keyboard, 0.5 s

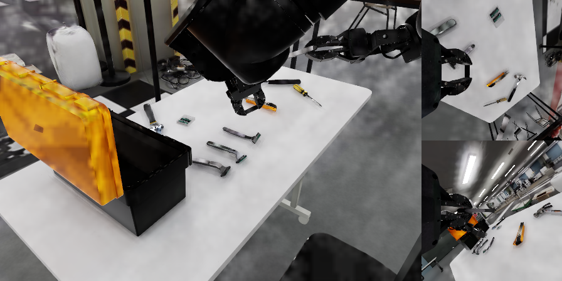R 288 312 916, -99 10 -2, 9 79 -61, 15. L 115 452 827, 27 81 52, 90 -40 17, 38. Camera 544, 0 57 82, 100 0 0

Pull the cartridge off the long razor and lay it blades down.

R> x15 L> d74 f29 s15 k5 e37 j20 x38
